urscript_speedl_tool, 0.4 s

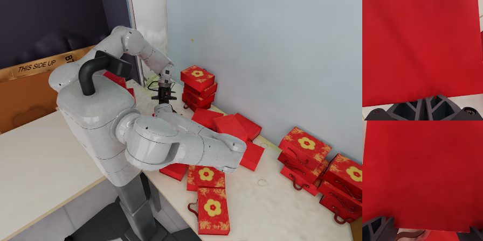R -79 835 727, -3 91 41, 98 -5 18, 52. L -112 833 915, -9 93 -36, -97 -17 -19, 2. Camera 980, 0 70 71, 100 0 0

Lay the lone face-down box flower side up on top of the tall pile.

speedl(in_tool([-0.061, 0.162, -0.038, -0.44, 0.14, -0.69]), a=5) # right
rq_move(107) # right
speedl(in_tool([0.082, -0.075, -0.006, 0.68, 0.02, -0.23]), a=5) # left
rq_move(250) # left
